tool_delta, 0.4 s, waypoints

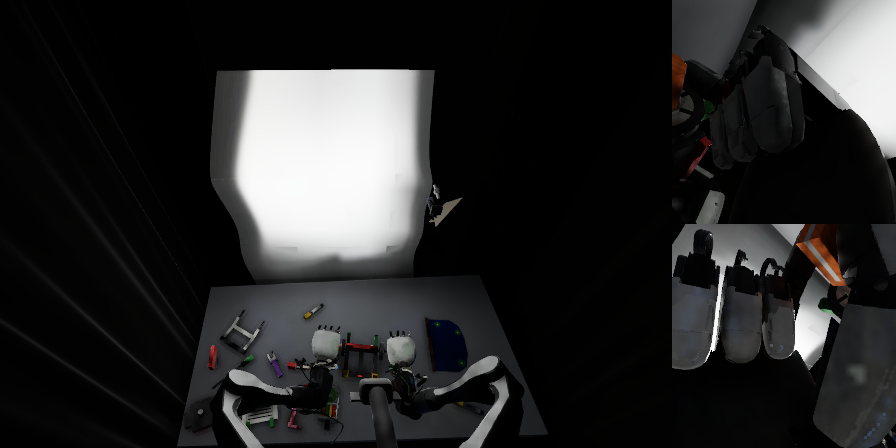R 204 1164 493, -21 87 44, -9 43 -90, 15, tips 32 95 73, 33 53 78, 25 75 10, 40 75 -2, 55 74 -18. L -23 1163 518, 64 70 31, 4 -43 90, 19, tips 35 -96 68, 35 -49 70, 16 -73 11, 31 -72 -4, 44 -72 -18. Camera 1193, -1 71 71, 100 2 0

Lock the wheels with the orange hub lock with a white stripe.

R484502503500500500485t500501500i500499500 L503499500500500500481t500500500i500500500
